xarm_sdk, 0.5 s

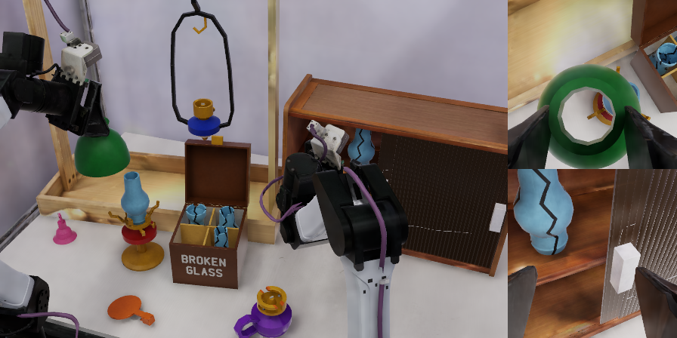R 453 -185 217, 89 -46 8, -46 -89 1, 75. L 291 290 337, 82 -28 -50, -33 -94 -1, 52. Camera -545 -301 884, 79 26 -55, 31 -95 0
right.set_servo_cartesian([453.3, -185.2, 217.2, 7.6, -85.3, 145.0])
right.set_gripper_position(741)
left.set_servo_cartesian([291.1, 290.4, 337.3, -178.4, -60.0, -20.9])
left.set_gripper_position(510)

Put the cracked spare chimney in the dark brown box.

right.set_servo_cartesian([453.2, -185.2, 217.1, 9.5, -85.4, 143.1])
right.set_gripper_position(733)
left.set_servo_cartesian([304.5, 237.2, 336.0, -180.2, -58.4, -27.6])
left.set_gripper_position(379)
